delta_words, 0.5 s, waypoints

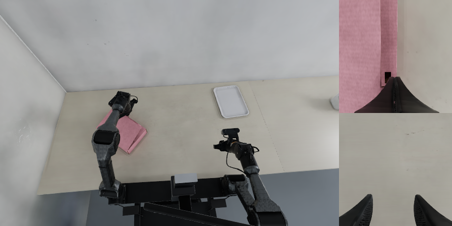R 304 911 314, -3 90 44, 100 1 7, 47. L -267 951 524, -14 98 11, 58 -1 81, 0. Camera 1070, 0 87 49, 100 0 0

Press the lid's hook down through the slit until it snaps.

R open 1 L left 7 down 21 near 10 tipnear 1
